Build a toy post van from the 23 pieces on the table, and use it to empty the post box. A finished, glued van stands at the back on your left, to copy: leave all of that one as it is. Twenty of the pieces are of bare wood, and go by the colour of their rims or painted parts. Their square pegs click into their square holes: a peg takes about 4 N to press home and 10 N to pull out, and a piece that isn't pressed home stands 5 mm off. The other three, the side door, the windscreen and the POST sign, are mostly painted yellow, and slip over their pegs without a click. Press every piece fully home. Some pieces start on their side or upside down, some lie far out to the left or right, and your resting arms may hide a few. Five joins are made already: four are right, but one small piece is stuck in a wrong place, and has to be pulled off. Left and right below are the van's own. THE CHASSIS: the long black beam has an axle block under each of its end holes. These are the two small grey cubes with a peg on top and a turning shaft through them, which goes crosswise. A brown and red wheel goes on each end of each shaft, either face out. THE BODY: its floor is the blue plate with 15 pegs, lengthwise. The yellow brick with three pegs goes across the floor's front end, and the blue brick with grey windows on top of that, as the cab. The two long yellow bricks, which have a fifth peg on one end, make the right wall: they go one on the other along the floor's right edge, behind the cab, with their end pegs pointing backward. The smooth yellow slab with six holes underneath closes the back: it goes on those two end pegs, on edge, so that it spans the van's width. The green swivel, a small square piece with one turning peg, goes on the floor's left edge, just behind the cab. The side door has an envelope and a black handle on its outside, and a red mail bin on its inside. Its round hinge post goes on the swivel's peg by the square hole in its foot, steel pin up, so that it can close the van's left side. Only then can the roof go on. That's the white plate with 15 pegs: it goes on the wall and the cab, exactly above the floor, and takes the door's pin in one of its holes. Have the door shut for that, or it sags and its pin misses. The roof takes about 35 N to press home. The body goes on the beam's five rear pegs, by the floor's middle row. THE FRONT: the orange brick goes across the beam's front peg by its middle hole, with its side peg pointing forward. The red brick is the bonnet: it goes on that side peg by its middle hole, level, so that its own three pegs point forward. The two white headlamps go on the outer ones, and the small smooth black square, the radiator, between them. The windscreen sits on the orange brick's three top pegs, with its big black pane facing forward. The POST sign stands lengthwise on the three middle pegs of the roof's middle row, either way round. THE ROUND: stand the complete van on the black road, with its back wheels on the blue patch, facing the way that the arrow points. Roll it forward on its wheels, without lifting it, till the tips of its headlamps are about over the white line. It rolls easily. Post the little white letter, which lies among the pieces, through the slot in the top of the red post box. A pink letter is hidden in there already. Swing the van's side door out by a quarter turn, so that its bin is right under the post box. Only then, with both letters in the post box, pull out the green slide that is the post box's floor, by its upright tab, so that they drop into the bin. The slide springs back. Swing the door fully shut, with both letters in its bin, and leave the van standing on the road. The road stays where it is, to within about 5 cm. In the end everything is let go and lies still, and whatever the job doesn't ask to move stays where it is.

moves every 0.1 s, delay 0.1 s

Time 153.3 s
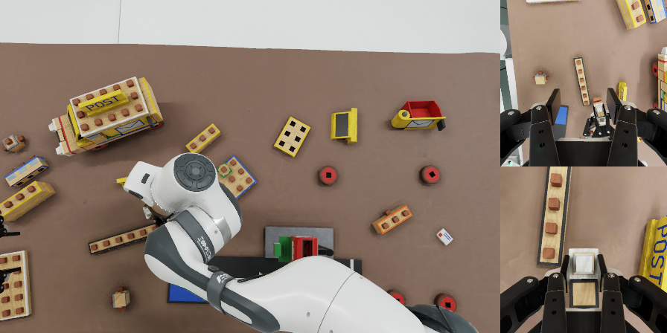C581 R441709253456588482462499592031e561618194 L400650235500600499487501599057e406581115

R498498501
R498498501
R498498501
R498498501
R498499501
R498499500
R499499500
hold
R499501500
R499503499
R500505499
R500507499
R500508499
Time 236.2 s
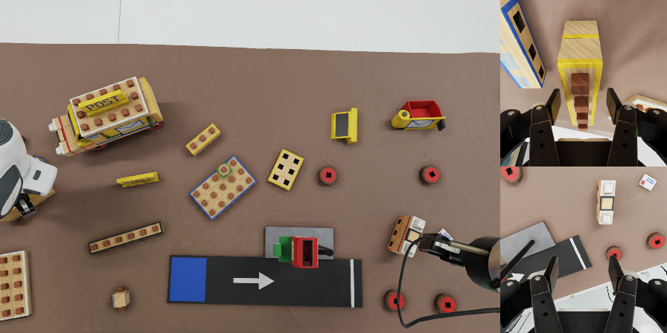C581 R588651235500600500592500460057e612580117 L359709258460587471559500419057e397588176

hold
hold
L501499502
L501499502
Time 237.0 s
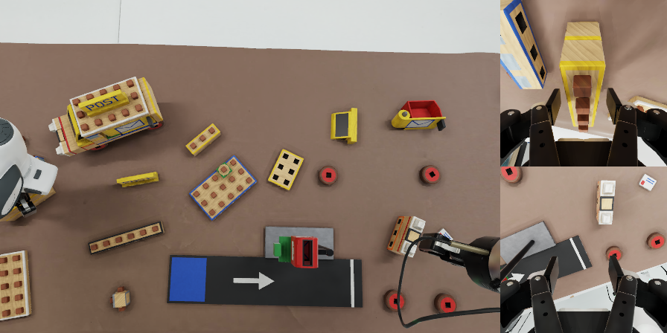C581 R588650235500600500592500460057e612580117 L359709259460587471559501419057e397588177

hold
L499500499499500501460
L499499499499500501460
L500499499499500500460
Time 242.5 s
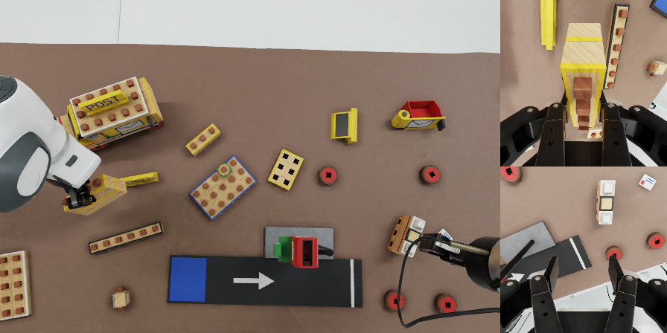C581 R588650234500600500592500460057e611580117 L416686263499595468529469409032e404585171

L548504513496508480490
L549503513497509479490
L551503514497509478490
L547503514498508480490
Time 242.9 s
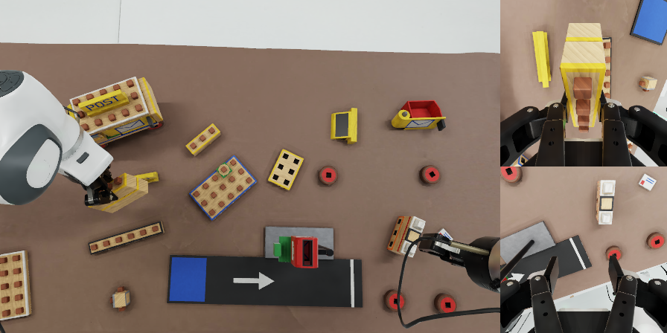C581 R588650234500600500592500460057e611580117 L428686264510594466518465408032e404586173

L548503514498509479490
L551502515499509477490
L546502515499508479490
L548502515500508478490
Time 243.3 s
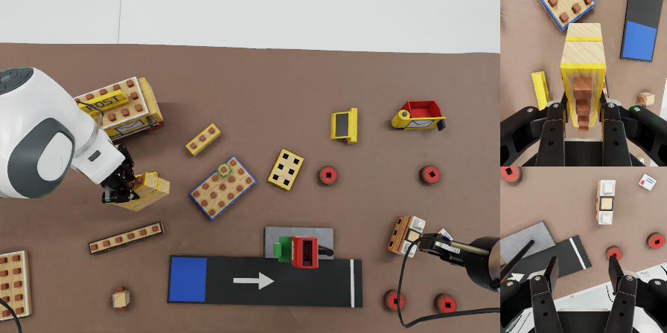C581 R588650234500600500592500460057e611580117 L442686264524590464503462407032e405588176

L551502517500508477490
L547502517501507478490
L549502518502506477490
L551502519502506476490
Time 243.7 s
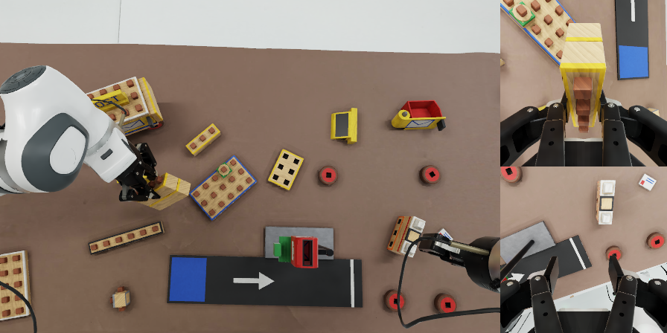C581 R588650234500600500592500460057e611580117 L453686265534586463492463407032e406590179

L547501518502506478490
L549501519503506478490
L553500520503506477490
L551499520503505477490
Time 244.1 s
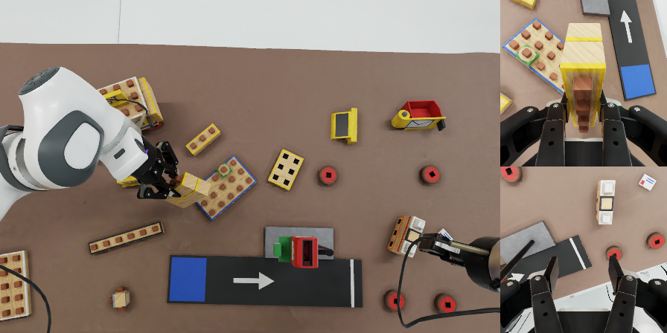C581 R588650234500600500592500460057e611580117 L465686266545581462480467408032e406592182

L553499520504505477490
L554499521504505477490
L555498521504504476490
L556498521504504477490
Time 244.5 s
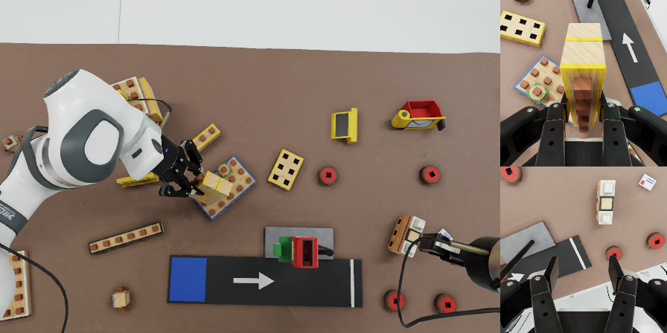C581 R588650234500600500592500460057e611580117 L479687267555574461470475408032e407594186

L556498521504503477490
L557497522504503477490
L543496520503502482490
L544497521503501483490
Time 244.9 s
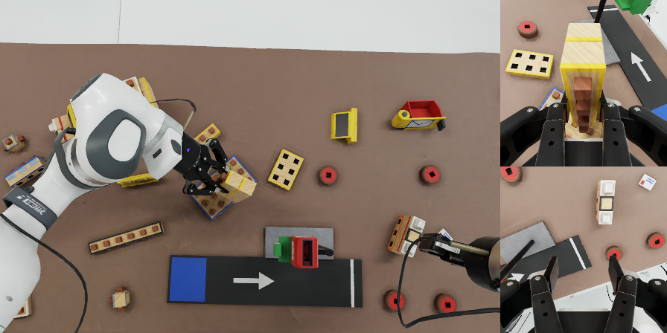C581 R588650234500600500592500460057e611580117 L494687268565565461461484409032e409599191

L547496522504501482490
L554496522504501481490
L544496520503501484490
L545500520502500485490
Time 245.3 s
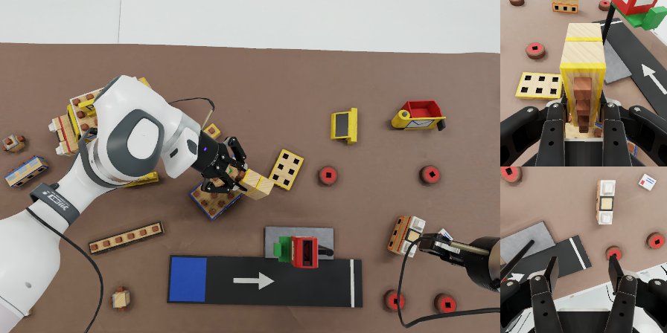C581 R588650234500600500592500460057e611580117 L504687270569561461458490410032e410602195

L543501521502500485490
L543501521502499485490
L537500521501499487490
L531503520501498488490
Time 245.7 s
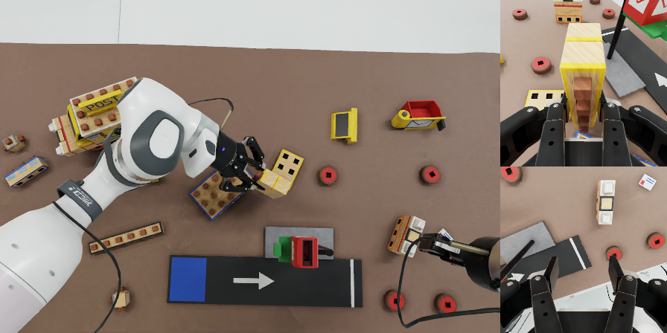C581 R588650234500600500592500460057e611580117 L515689270573557461455495411032e413607198

L525505520500498490490
L521506519500498490490
L519505519500498491490
L516502518500497491490
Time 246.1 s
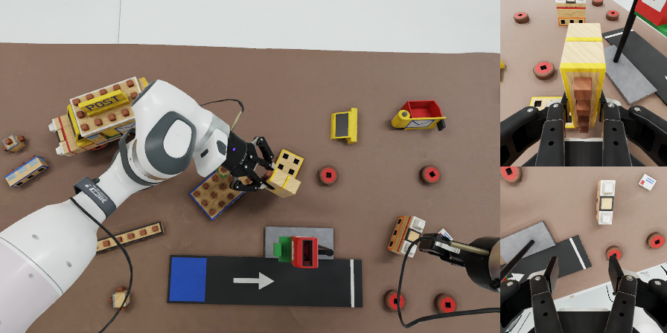C581 R588650234500600500592500460057e611580117 L519692271573555460455496411032e415610201

L514502518500497492490
L512503517500497492490
L510504516500498492490
L510505516500498492490
